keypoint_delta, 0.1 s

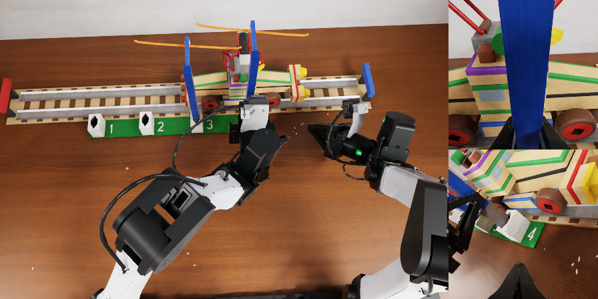R 206 794 374, -75 33 57, 63 62 47, 0. L 57 783 429, -3 20 98, 100 1 3, 16. Camera 899, 0 93 37, 100 0 0

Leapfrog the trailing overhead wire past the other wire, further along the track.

R500500500 L493532494481510497514508498
